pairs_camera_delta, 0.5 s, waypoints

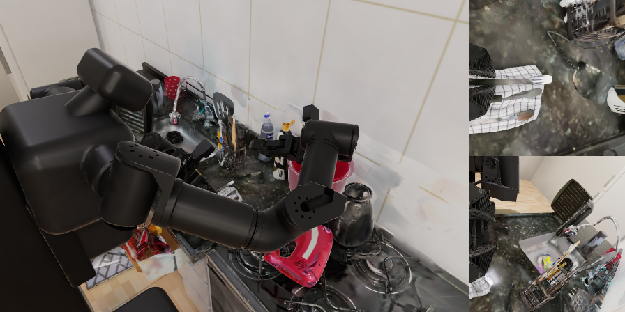R 64 -24 1049, -72 -1 70, 66 32 68, 31. L -78 137 1212, 46 46 76, 58 49 -64, 10. Camera 890, -1 -79 -61

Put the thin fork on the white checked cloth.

R: position x=+0 y=+0 z=+0 grip=+1 | L: position x=-1 y=+8 z=+5 rotation rx=-0.6 ry=-0.4 rz=+0.5 grip=-10
